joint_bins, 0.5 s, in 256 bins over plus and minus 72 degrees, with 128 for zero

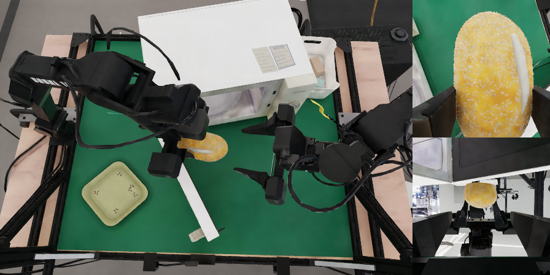R joints 38 81 74 -24 44 22, -144 -76 328, 18 92 -35, -98 19 0, 78. L joints -17 113 130 -78 -3 -5, -123 26 302, -10 -49 -86, -98 20 0, 52. Camera -314 -8 886, 33 1 -94, 2 -100 -1

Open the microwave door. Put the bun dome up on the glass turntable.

123 132 128 134 124 125 254 128 128 128 128 128 128 164
